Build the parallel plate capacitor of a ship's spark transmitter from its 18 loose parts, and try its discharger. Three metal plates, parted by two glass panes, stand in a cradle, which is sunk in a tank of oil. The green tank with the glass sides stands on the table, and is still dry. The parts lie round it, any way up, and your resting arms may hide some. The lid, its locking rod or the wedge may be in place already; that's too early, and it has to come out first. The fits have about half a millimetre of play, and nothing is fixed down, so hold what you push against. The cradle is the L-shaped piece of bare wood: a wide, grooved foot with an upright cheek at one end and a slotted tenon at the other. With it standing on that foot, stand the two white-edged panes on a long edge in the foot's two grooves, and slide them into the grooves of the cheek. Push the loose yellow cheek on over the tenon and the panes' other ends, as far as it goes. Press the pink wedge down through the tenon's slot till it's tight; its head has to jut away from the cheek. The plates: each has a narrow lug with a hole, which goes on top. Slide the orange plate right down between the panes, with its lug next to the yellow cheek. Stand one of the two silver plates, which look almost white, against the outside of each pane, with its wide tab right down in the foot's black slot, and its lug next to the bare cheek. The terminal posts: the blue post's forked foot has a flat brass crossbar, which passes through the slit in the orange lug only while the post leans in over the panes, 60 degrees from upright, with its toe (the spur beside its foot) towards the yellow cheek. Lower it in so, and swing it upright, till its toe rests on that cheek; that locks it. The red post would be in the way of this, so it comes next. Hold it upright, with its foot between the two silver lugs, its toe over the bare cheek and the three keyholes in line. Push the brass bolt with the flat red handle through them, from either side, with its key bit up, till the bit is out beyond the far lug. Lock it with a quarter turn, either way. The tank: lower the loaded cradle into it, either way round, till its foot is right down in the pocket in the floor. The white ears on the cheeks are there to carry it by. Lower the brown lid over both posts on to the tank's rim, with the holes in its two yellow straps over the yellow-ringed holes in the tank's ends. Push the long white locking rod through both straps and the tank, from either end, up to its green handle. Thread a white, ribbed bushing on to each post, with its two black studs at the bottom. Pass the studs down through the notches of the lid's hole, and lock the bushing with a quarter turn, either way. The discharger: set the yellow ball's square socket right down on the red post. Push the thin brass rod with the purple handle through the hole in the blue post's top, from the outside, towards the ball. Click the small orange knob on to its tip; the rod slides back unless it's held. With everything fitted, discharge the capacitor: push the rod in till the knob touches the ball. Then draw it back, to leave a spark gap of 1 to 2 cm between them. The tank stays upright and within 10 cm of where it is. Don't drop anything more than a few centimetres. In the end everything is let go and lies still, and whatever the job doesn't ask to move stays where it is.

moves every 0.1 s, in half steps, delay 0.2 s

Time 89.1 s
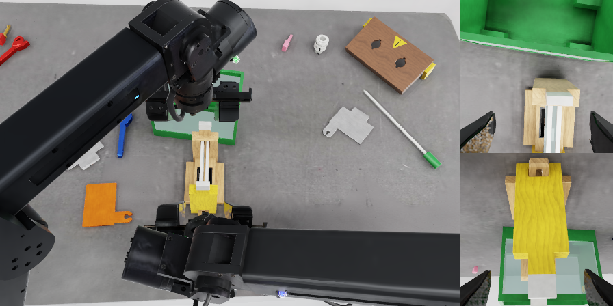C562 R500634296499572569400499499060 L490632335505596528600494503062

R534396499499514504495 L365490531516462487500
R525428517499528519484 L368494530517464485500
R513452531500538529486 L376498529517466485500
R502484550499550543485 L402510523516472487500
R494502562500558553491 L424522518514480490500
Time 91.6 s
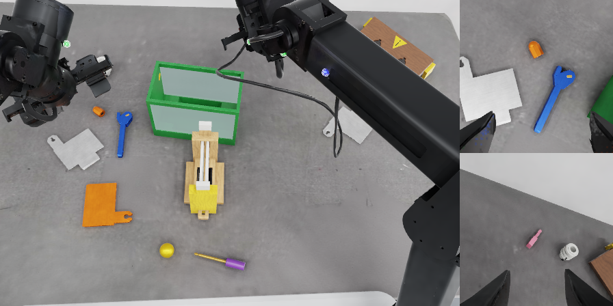C562 R527613377517557580595468502035 L445636345502589546588477541062

R547536566524534543500
R531564558519526532500
R508598544512514518500
R496614538508506510500
R491620535507502505500
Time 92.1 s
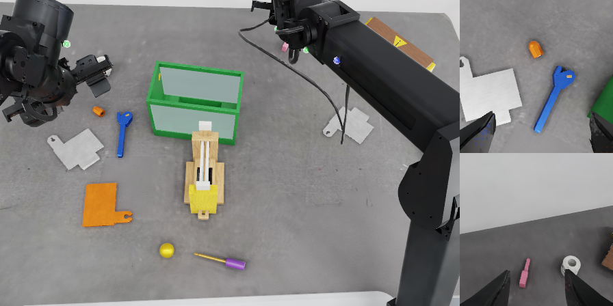C562 R539626391524552582596497474035 L445636345502589546588477541062

R491620535507502505500
R491606530508502503500
R495592528508502503500
R497560522508502503500
R498540518506500502500
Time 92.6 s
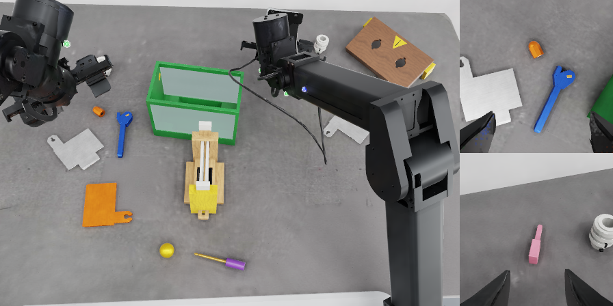C562 R537656397523552583597498474035 L445636345502589546588477541062

R499514512
R500502507
R501496506
R501498506
R502498504
